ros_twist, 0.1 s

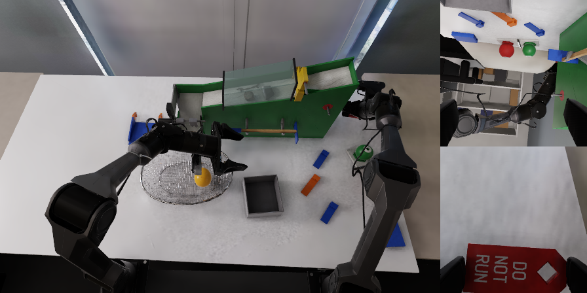R 583 -450 72, 49 -13 -86, -13 -99 7, 86. L 329 -18 212, 6 -90 -44, 99 12 -10, 95. Camera 3 0 875, 46 5 -89, 6 -100 -2

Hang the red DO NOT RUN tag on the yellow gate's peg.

right_twist: {linear: {x: -0.011, y: -0.045, z: 0.109}, angular: {x: -0.57, y: -0.31, z: 0.28}}
right_gripper: {position: 0.075}
left_twist: {linear: {x: 0.000, y: 0.000, z: 0.000}, angular: {x: 0.00, y: 0.00, z: 0.00}}
left_gripper: {position: 0.095}
